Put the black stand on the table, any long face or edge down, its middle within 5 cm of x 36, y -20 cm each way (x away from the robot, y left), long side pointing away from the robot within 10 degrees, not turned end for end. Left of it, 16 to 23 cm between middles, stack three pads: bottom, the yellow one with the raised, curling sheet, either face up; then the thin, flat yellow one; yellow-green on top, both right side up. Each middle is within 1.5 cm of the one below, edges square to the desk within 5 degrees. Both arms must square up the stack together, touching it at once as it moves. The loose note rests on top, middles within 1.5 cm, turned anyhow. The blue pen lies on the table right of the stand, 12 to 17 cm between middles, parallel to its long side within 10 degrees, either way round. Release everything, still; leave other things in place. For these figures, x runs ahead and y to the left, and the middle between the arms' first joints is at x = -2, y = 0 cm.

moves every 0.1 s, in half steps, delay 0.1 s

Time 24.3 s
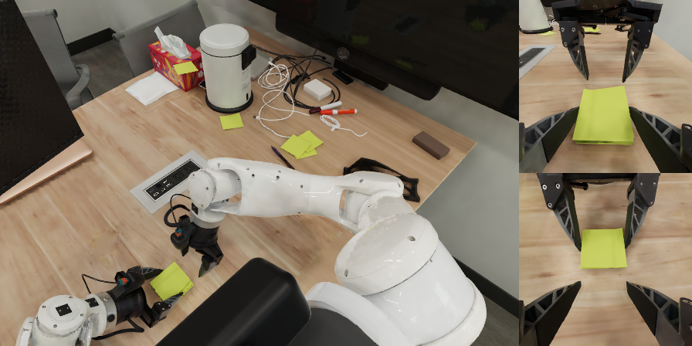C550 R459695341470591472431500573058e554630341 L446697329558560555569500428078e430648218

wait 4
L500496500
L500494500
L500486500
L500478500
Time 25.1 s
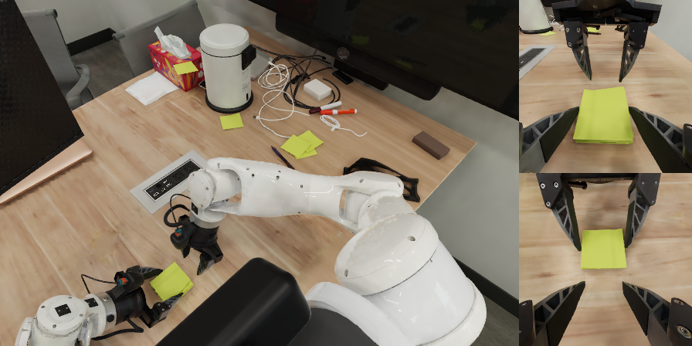C550 R459695341470591472431500573057e554630342 L446697329558560555569500428078e430647218

L491474495493502510500
L483476486486502517500
R499500499 L473480477475502529500
R497502497e499492507 L465490467465500539500
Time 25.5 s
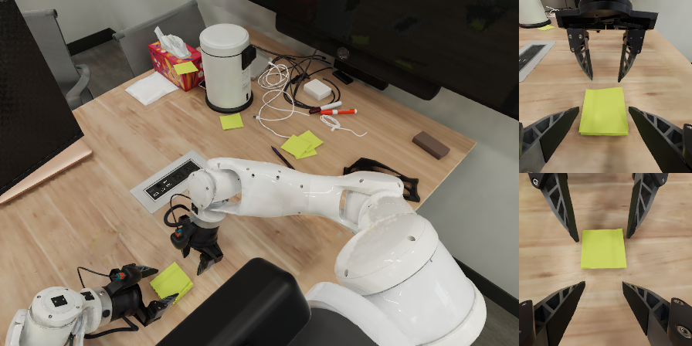C550 R459695341470591472431500573057e554630342 L444693326553569549569499428078e427645218

R496504496e496492507 L465496472468502539500
R494504500 L471506475471504533500
R491504497 L478516482481502523500
R491506492 L489520492490502513500
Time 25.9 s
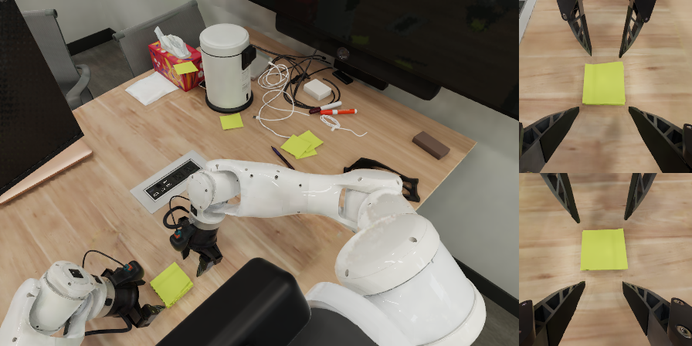C550 R458696340471591472432500573057e553629342 L437694320533589531569500428078e420640222

R491504495 L494520494494500506500
R493504496 L497514497
R494502497 L499506501
R497500497
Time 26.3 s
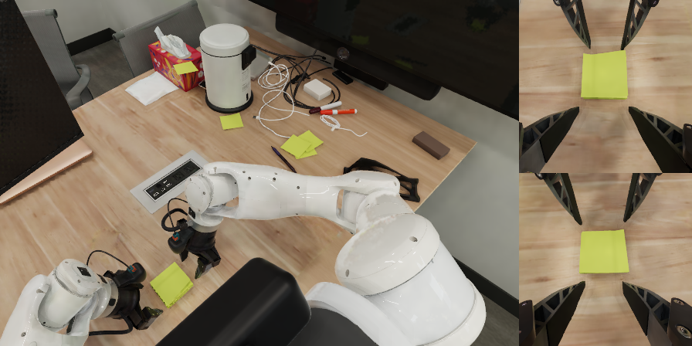C550 R457697339471591472432500573057e552630342 L436697319529591528569500428078e419639223

hold
hold
R494506497501500499500 L504508504499500501477
R491512495503500497500 L509516508497500503477
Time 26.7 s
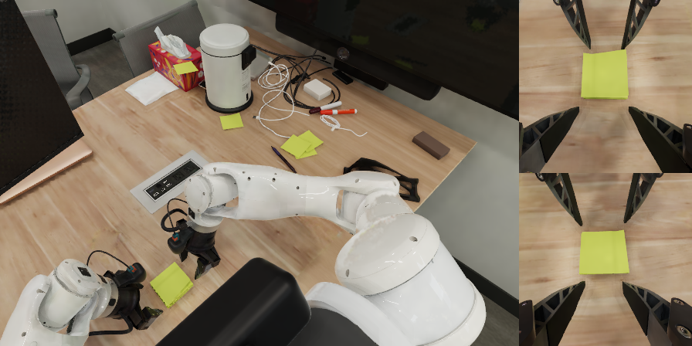C550 R457697339471592472432500573057e552630342 L436698319529592528569500428073e419639223

R487510490 L512514511499500501487
R486508489 L510508513
R486506489 L509506511
R486504489 L510504510
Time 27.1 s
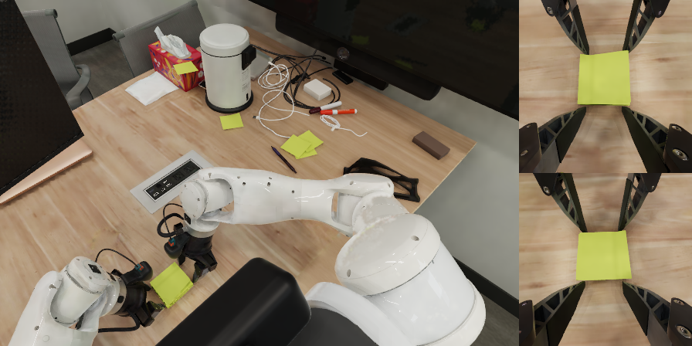C550 R455700338472592473432500573057e550631341 L438700321528592527569500428056e420640225

R487500490 L507502510
R489500492 L506500508
R490500493 L504500507
R491500495 L504500507
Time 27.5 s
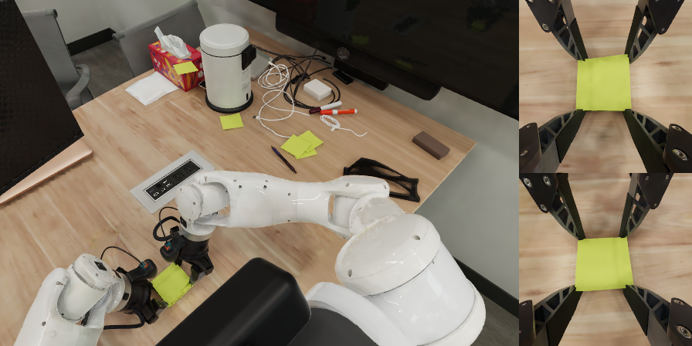C550 R453700336472592473432500573057e548632341 L440701323528592527569500428056e421640227

R491500495 L500498503
R490498490 L499498499
R484498485 L491498492
R480496481 L487496488
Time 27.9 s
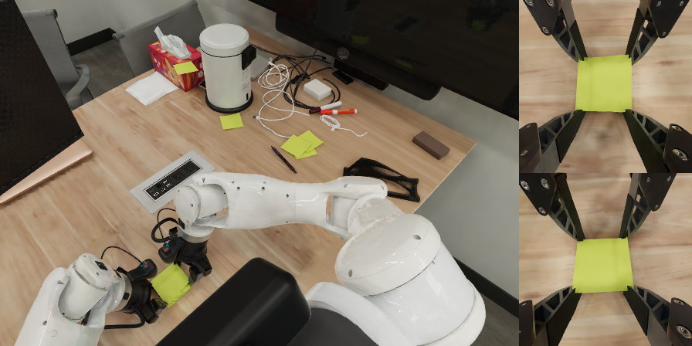C550 R453700335472592474432501573057e547632341 L439701322528592527569500428056e421640227

R474496475 L483498483
R471498472 L480498481
R470496471 L478498476e483488478
R470496471 L478496476e483486478
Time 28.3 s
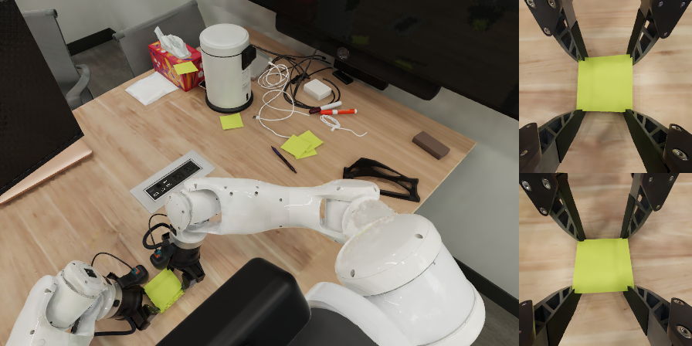C550 R449701331472592474432501573057e544634340 L435702319528592527569500428056e420639223

R470496474 L478496479
R471498475 L480496483
R477496481 L487498488
R484496485 L493498490
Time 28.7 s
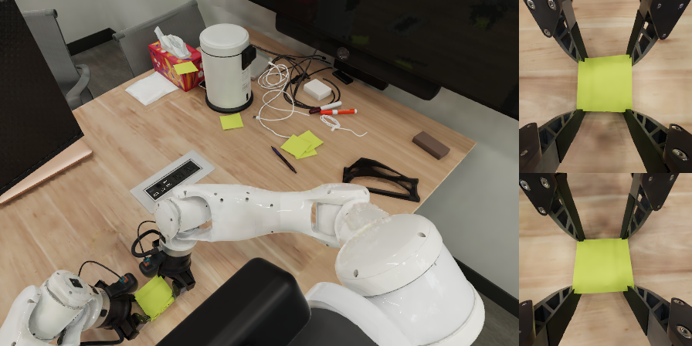C550 R444700327472592474432500573057e540635339 L430701315528592527569501428056e417637219

R493496493 L497498494
R499498499 L498496496
R504498504 L496496493
R507498507 L491498489
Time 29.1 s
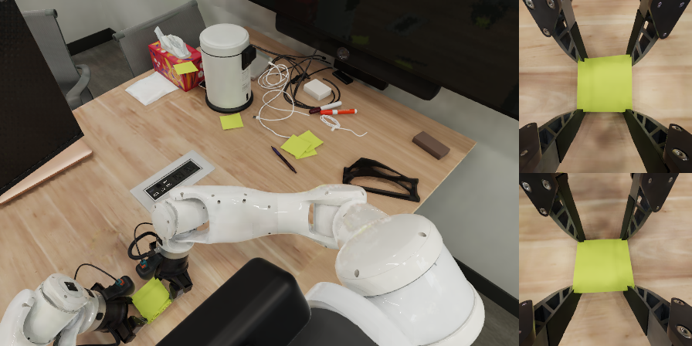C550 R443700326472592473432500573057e539635339 L429701313528592527569500428056e417637218

R510496510 L488498489
R512496511 L488496489
R507496507 L494496494
R504498501 L498498496
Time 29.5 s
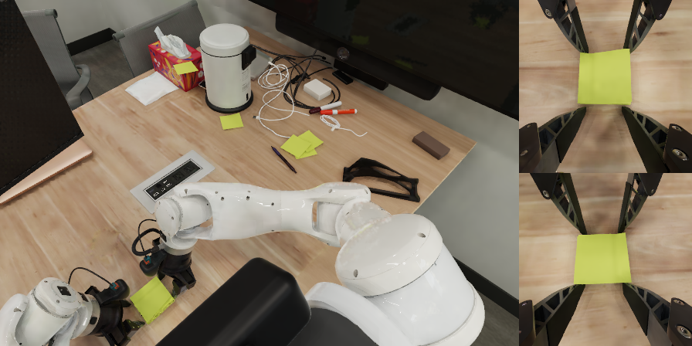C550 R445700328472592473432500573057e540635339 L427701312528592527569500428056e416636216

L501498499
hold
hold
hold
R503490503500498500472 L497490497
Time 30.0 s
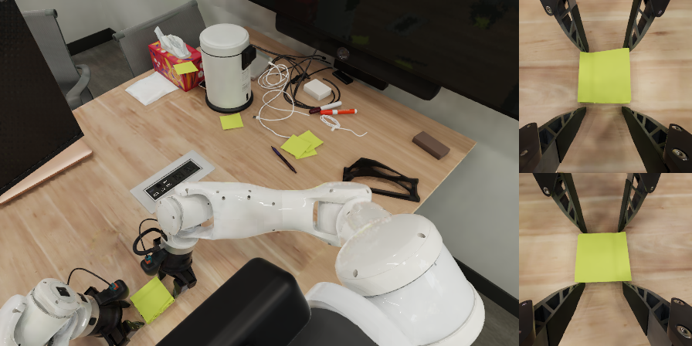C550 R445700328472592473432500573057e541634340 L427701311528592527569500428056e416636216

R506480506500498500472 L494484494
R513458515501500501484 L483468486
R520442522 L476454482
R540440536501506501500 L463440473
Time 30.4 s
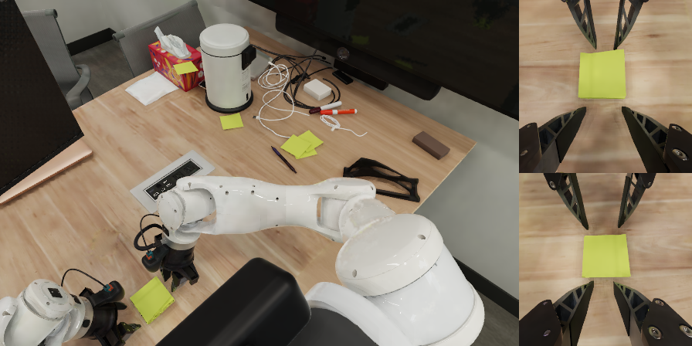C550 R448692329472592472431501572030e545631341 L425695308529592527569499428056e414633212

R560446544503512500500 L457436464
R593470553501518499500 L448438461e465448461
R613488556501520499500 L453444463e467444463
R630504561501524496500 L458460471
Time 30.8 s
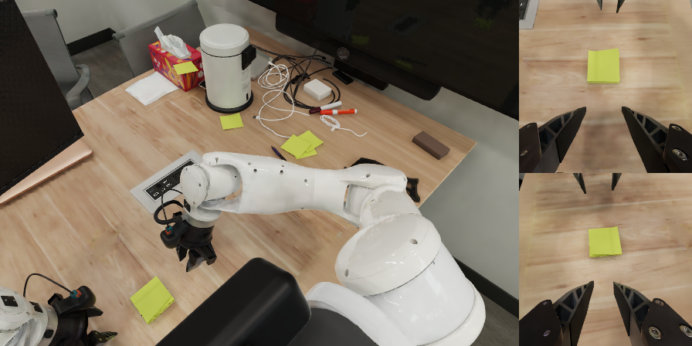C550 R460684337468591475438499578030e557625343 L418684301529592527569499428056e409627207

R636510558500526494500 L473472479
R641514558501526493500 L487484490
R644516555501526493500 L493490496
R634516548500522492500 L500496500e490480499
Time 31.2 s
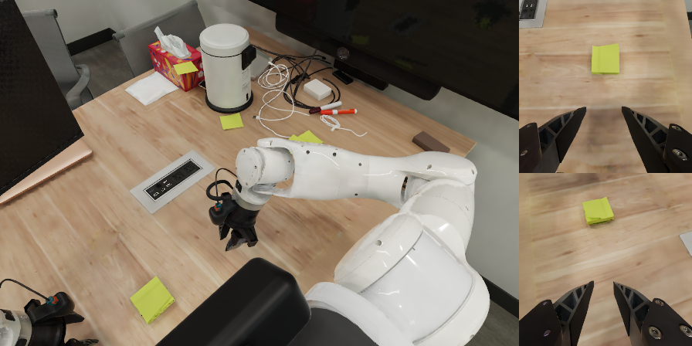C550 R482682350462591482453498588030e579611339 L413680297528592527569500428056e407621203

R627518541500518489500 Le487478499
R618516539500518489500 L496500499
R621514544500518489500
R636510558503520489500
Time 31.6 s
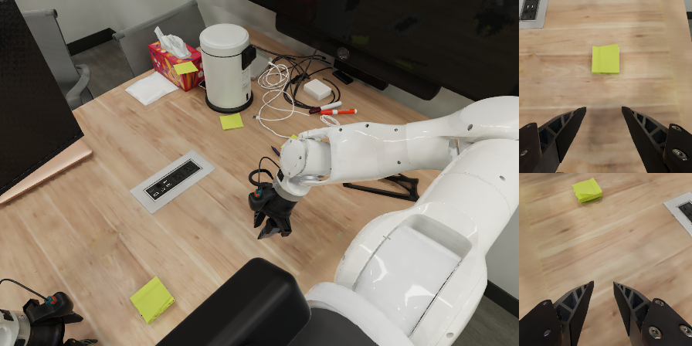C550 R503684357460591485467501594030e588583338 L413679297528592527569500428056e406619202

R637500571505524491500
R635492576506526494500
R629492574506526497500 Le492482500
R627494572506526497500 Le490482502
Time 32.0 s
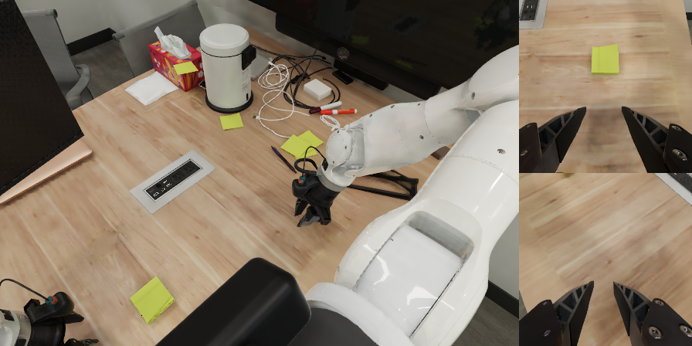C550 R529685368461592492483502599029e585564336 L413679298529592527569500428056e406619202

R626494568503526497500 L496500499
R627494567503526497500
R626496565503526497500
R624498564501526499500
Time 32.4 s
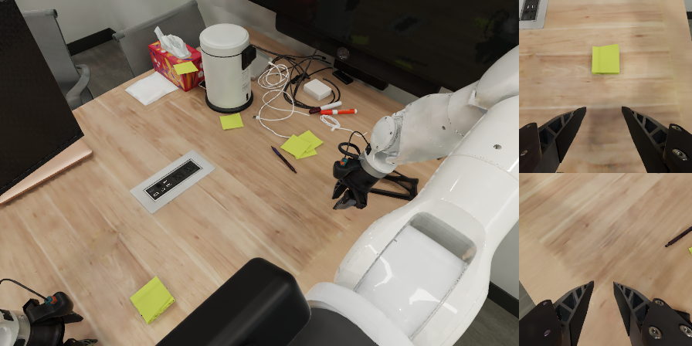C550 R555684381462593500501501600029e586562334 L413679297528592527569500428056e405617202

R623502562503526500500
R622504561501526499500
R620504560500526500500
R603508552501522501500 Le493486502
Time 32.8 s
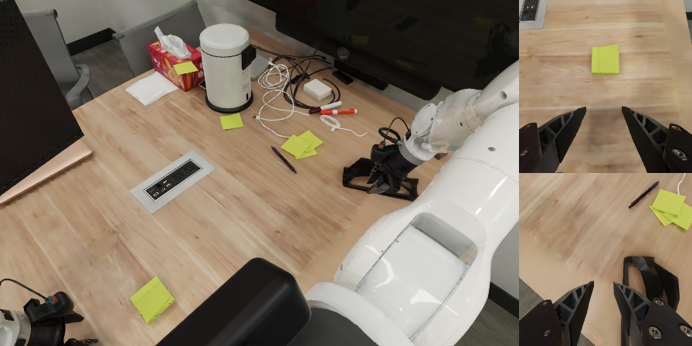C550 R581684393463593507520501598029e588568335 L413679297528592527569500428056e404617202

R587514542501518499500 Le493486502
R553516526500512500500
R530516515501508501500
R511512505
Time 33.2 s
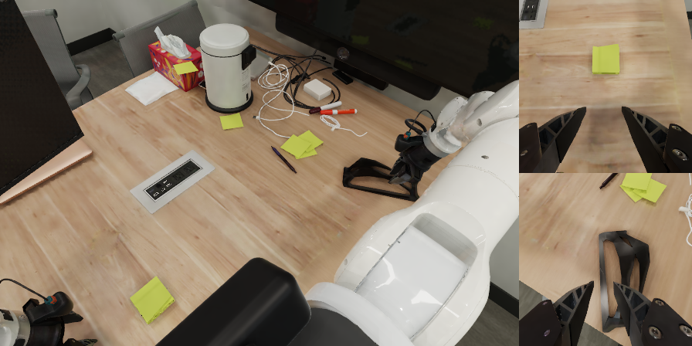C550 R596685401465593512531500595029e590578336 L413679297528592527569500428056e404615202

R503506500
hold
hold
hold
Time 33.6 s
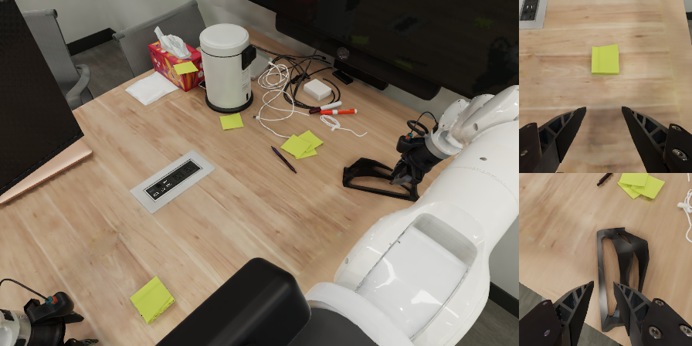C550 R597686401464593512532500595029e590580336 L413679297528592527569500428056e404615202

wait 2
R499508499
R499514499500498500500
R497532497499496499500
R494544497500494500500
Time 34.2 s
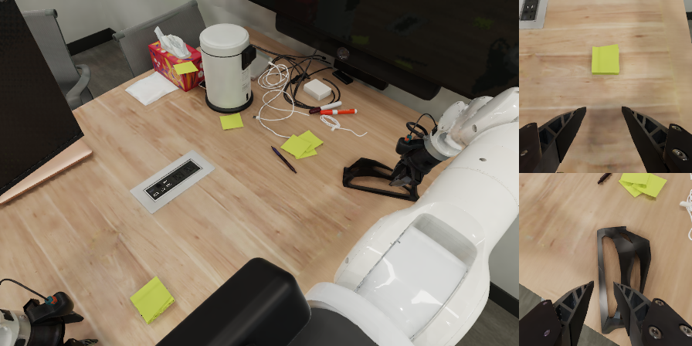C550 R597688401465593512530500595029e590582336 L413679297528592527569500428056e404615202

R491554495
R494556494499496501500
R496546499
R496536499
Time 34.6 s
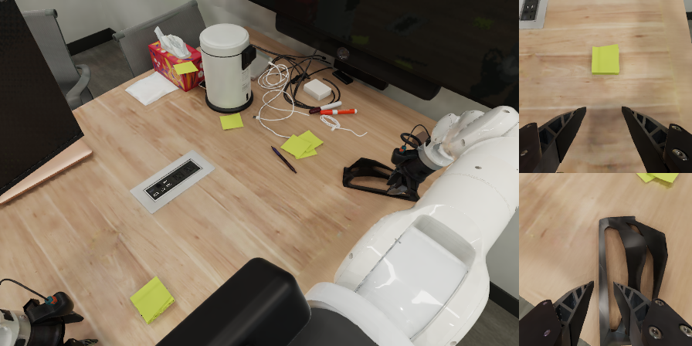C550 R597698400464593510527500596029e590590337 L413679297528592527569500428056e404615202

R496522499
R497512500
R500504503
hold
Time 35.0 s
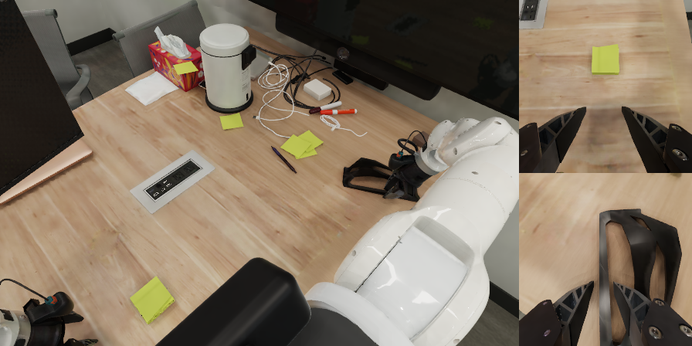C550 R596702400464593510527500596029e589595337 L413679297528592527569500428056e404615202

hold
hold
hold
R500500500500500500471
R500500500500500500471
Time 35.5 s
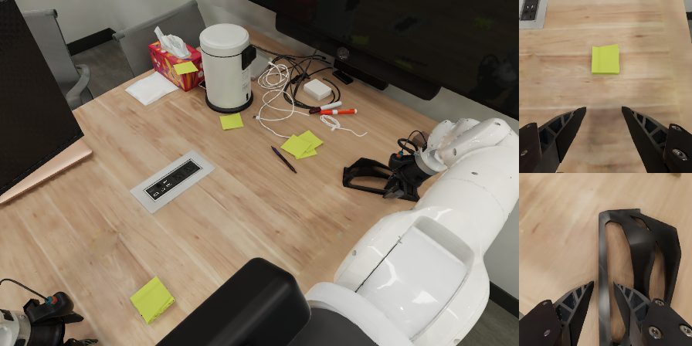C550 R596702400464593510527500596023e589595337 L413679297528592527569500428056e404615202

R500500500500500500484
R500500500500500500486
R500500500500500500486
R500500500500500500486
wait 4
R500490500
R500478500
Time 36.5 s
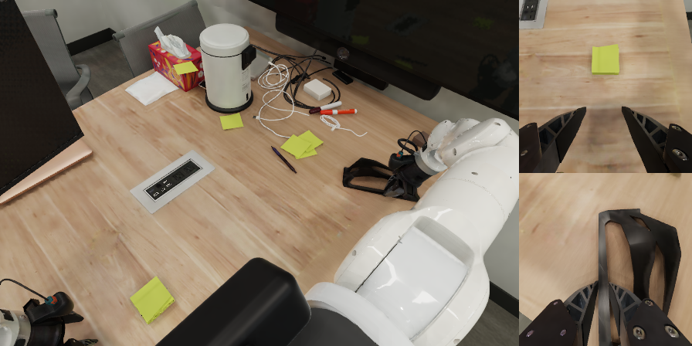C550 R596702400464593510527500596015e590594337 L413679297528592527569500428056e404615202

R503452500
R504432501
R491426495501502496490
R473430488501506496490
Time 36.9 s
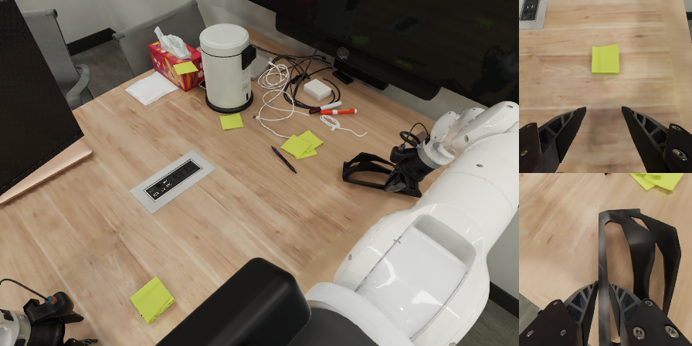C550 R593691399463592510528500596015e590582336 L413679297528592527569500428056e404615202

R443450470500508497490
R421468463501508499490
R397484451500510500490
R387490450500512500490
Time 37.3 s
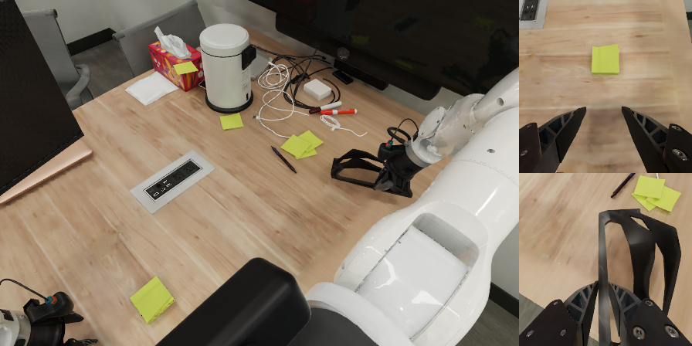C550 R581686393465593513534500594015e589568334 L413679297528592527569500428056e404615202

R376494445500512503490
R374496446500512503490
R374498443499512501490
R371498443501512501490
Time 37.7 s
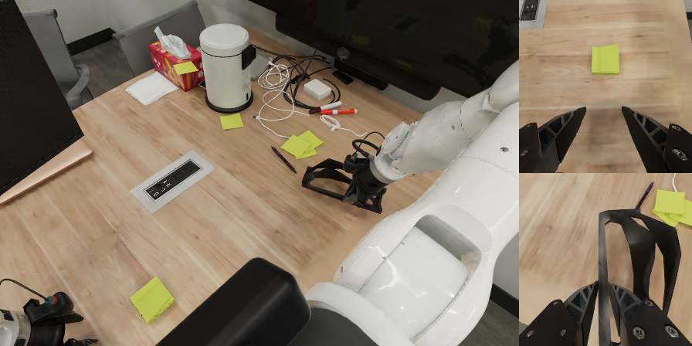C550 R557686382467593516543500590015e588560331 L413679297528592527569500428056e404615202

R370500442500512503490
R367502439497512503490
R366504438497512503490
R363504435499512504490
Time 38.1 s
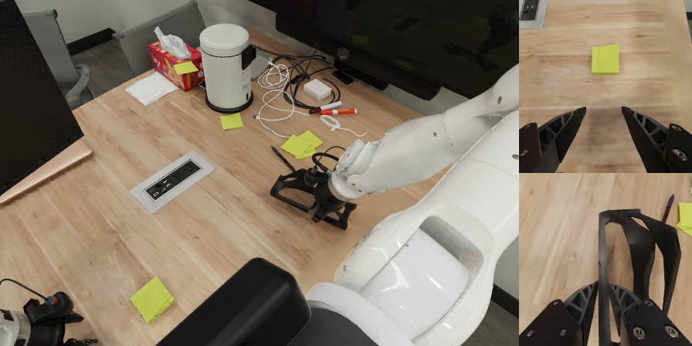C550 R529687370470593521554498584015e590567332 L413679297528592527569500428056e404615202

R369504438499510504490
R373504439497508506490
R379504442497508506490
R383504443497508506490
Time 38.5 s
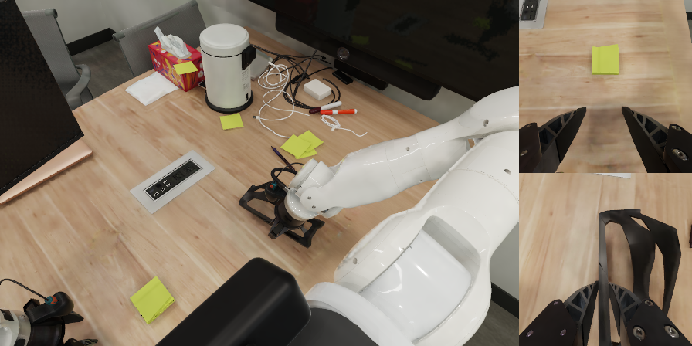C550 R510688362473593524561497579015e589583336 L413679297528592527569500428056e404615202

R381504442497508506490
R381502442497508506490
R376502439496508507490
R374502440496510507490e401646491
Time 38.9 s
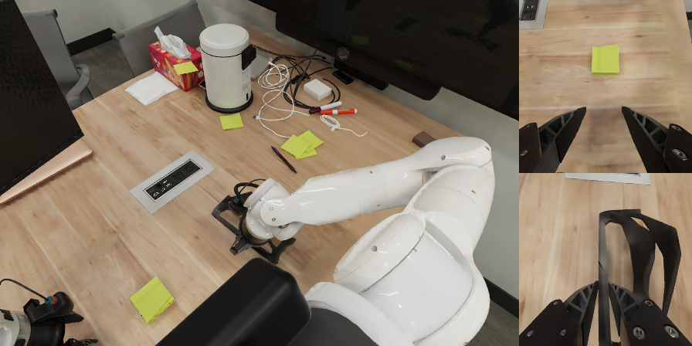C550 R490689353475593527567497574015e580609339 L413679297528592527569500428056e404615202

R380512440497508506490e395626482
R387522442496508504490
R418534458496504504490
R444540474
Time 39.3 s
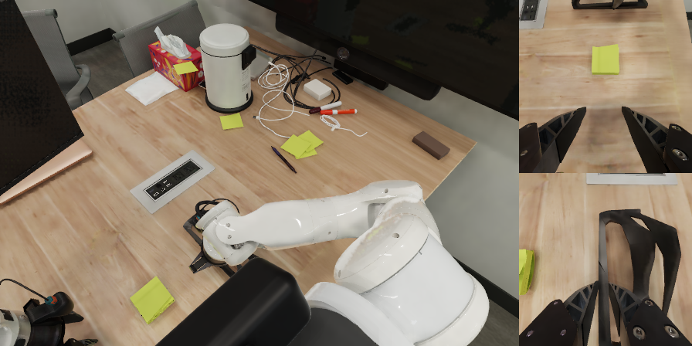C550 R469693343475593527572499569015e563631337 L413679297528592527569500428056e404615202

R479542488
R494538492
R500524497e494496506
R503514497e496492510
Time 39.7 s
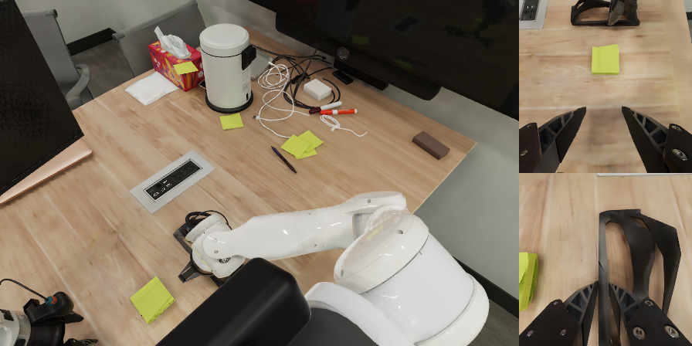C550 R464700341474593527572500569015e558636335 L413679297528592527569500428056e404615202

R501504501
R504504501
R504504501
R504504501
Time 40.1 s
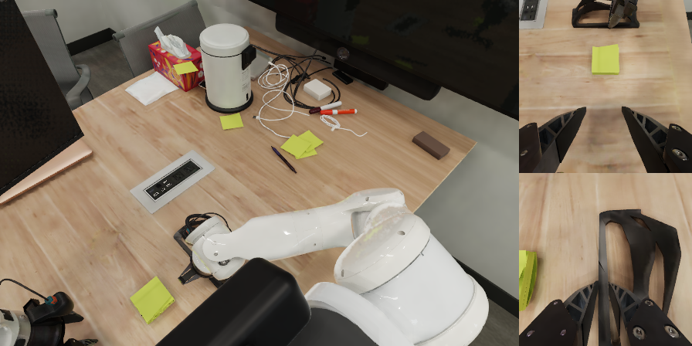C550 R464701341473593527572501569015e557635336 L413679297528592527569500428056e404615202

R504504501
R504504501
R504502501
R504502501
R503502500
R503502500
R503502500
R503502500
hold
R503502500501502499515
R503502500501502499515
R500502497500500500512
R494500494
R494498494
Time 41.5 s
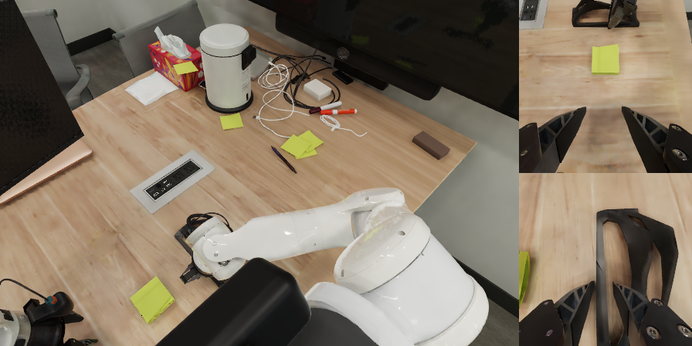C550 R465702342475593528573499568028e557635336 L413679297528592527569500428056e404615202

R496498493
R496500493
R494494494
R494490494
R494470494
R494450497
R499436518
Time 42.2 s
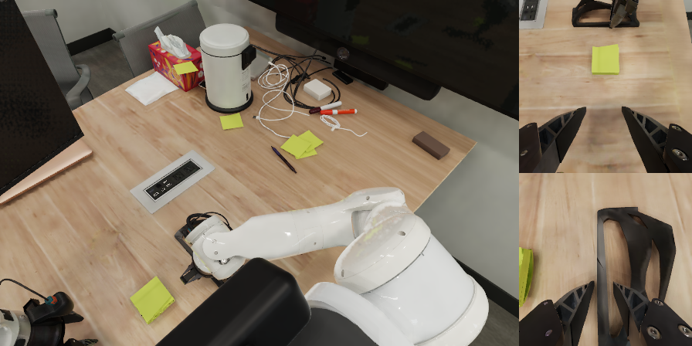C550 R466699341476593527573499568028e558634337 L413679297528592527569500428056e404615202

R509434534502500504500e518456531
R530446567502504504500e539438535
R544458595503506503500
R563474619504508501500
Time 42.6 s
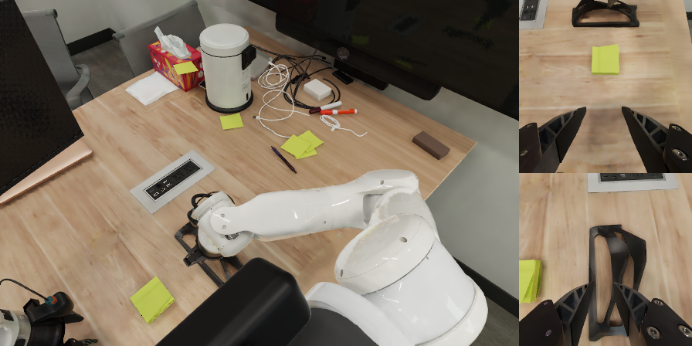C550 R470689349475593526574501568028e563626341 L413679297528592527569500428056e404615202

R569486624503508500500
R579492628503508497500
R576492626504508498500
R576490626504508498500
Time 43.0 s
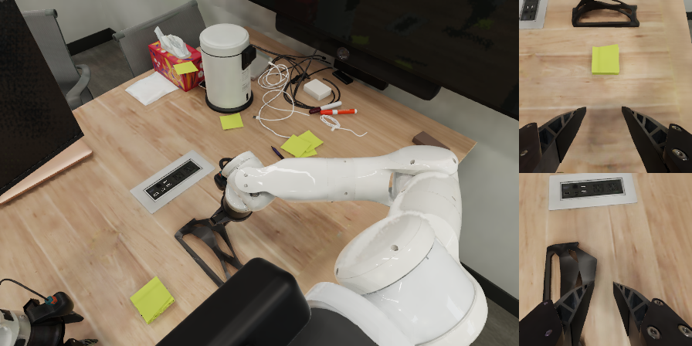C550 R483687372476593528576501564028e573614343 L413679297528592527569500428056e404615202

R575490624501508499500
R573490626503508500500
R571488626503508500500
R571488623501508501500
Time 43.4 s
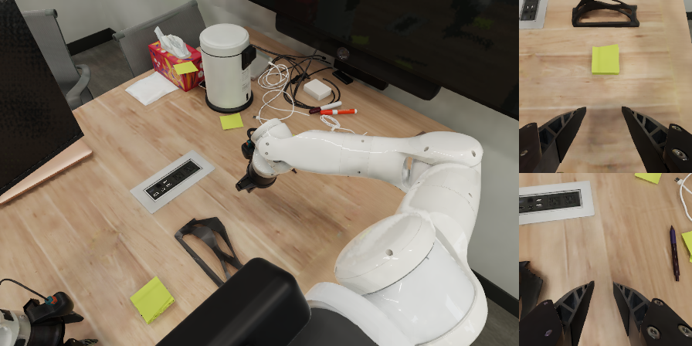C550 R500687400478593529580500560028e578606343 L413679297528592527569500428056e404615202

R565486623503508503500
R563488619501508501500
R556492615500508503500
R540500594500506503500
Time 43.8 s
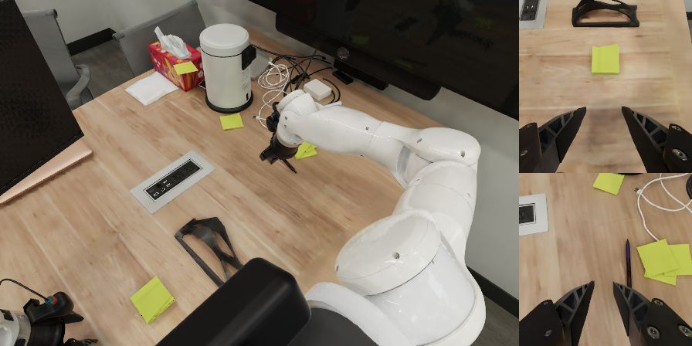C550 R514686421480593531582499557028e576606345 L413679297528592527569500428056e404615202

R526506572502504504500
R504508542
R495508523e479494513
R486504506e489492509
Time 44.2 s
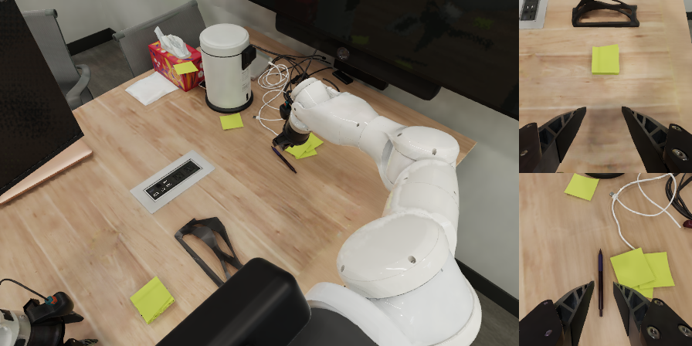C550 R522689434481593531584499554028e570608347 L413679297528592527569500428056e404615202

R486490506
R487490505
R490494502
R489494500
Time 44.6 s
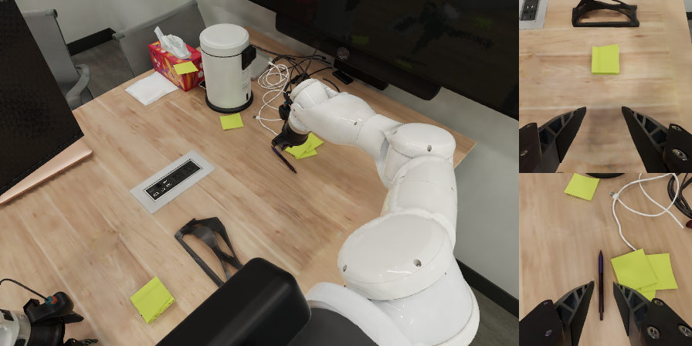C550 R521689434480593531584500554028e569607348 L413679297528592527569500428056e404615202

R489494500
R492496500
R493498499
R496500499
hold
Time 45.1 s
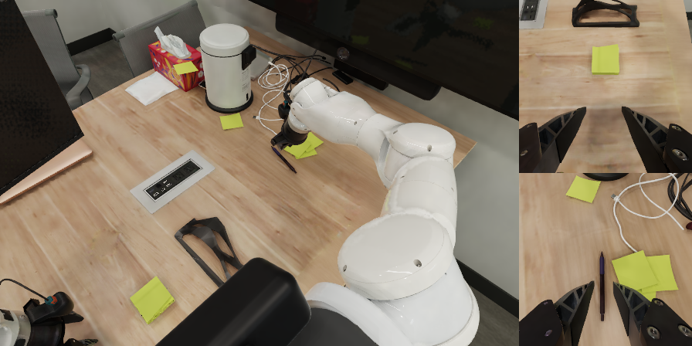C550 R520688434479593532584500555028e569607348 L413679297528592527569500428056e404615202

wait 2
R499510499
R499520499
R500540497
R501556496
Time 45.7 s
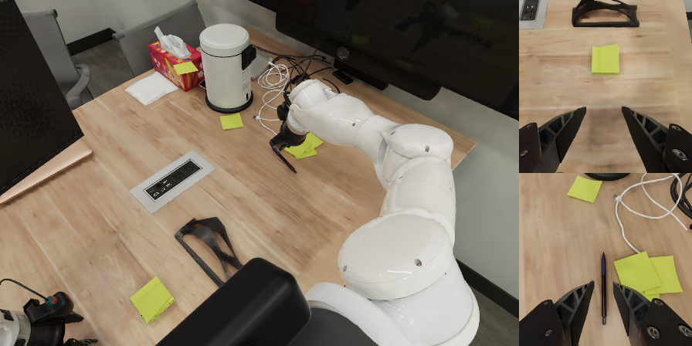C550 R519690435479592532584500555028e568608348 L413679297528592527569500428056e404615202

R501556493
R503550494
R503532497
R503520497
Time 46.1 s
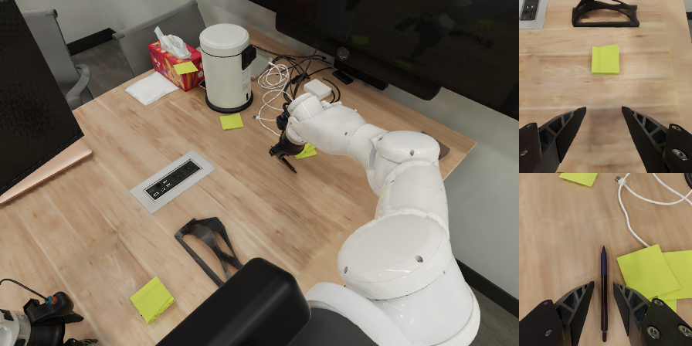C550 R519700434479593532584500555028e564611349 L413679297528592527569500428056e404615202

R501508499
R504504498
R504502498
R503502500
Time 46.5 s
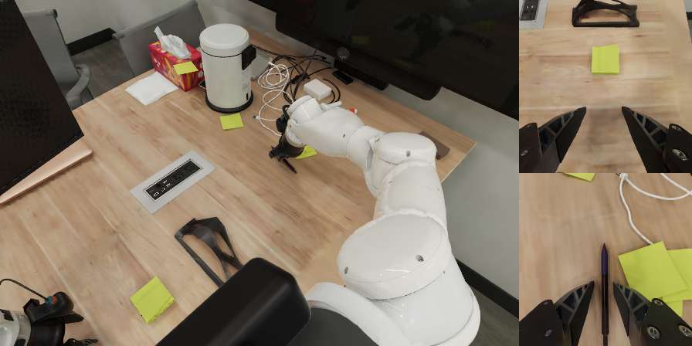C550 R519701434479593532584500555028e564612349 L413679297528592527569500428056e404615202

R503502500
R504502501
hold
R500500500500502500472
R499500499500502500472
R499500499500500500485
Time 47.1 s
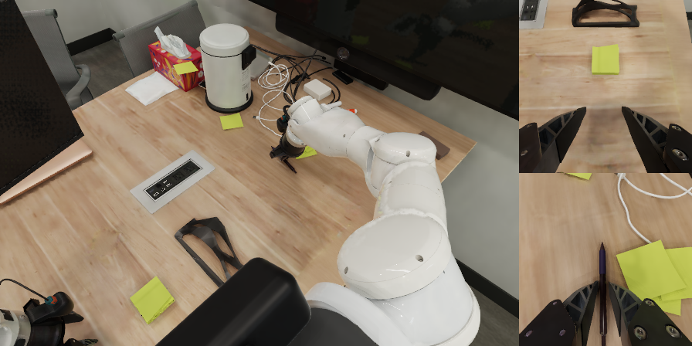C550 R520701434479593532584500554012e564612349 L413679297528592527569500428056e404615202

R500500500499500499492
R500500500499500499492
R500500500500500500492
hold
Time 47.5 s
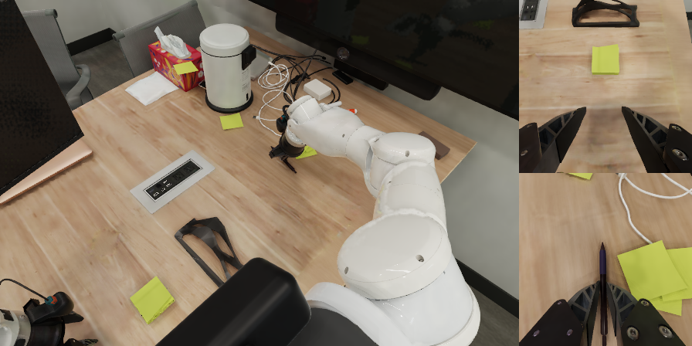C550 R520701434480593531584500554009e563612349 L413679297528592527569500428056e404615202

hold
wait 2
R501490499
R501480499
R500454500
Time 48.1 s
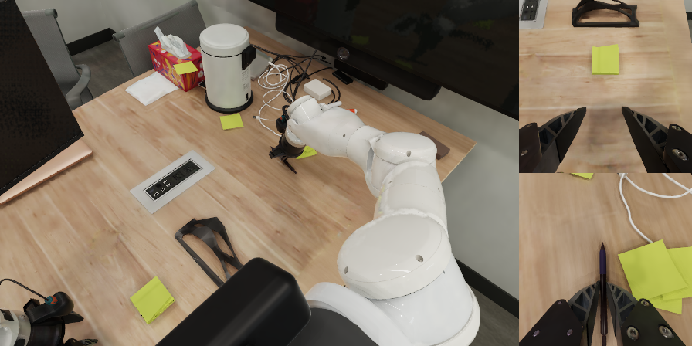C550 R520701433480593531584500554009e564612348 L413679297528592527569500428056e404615202

R500434500
R491432483501498501492
R484438462503496500492
R471466423501492499492
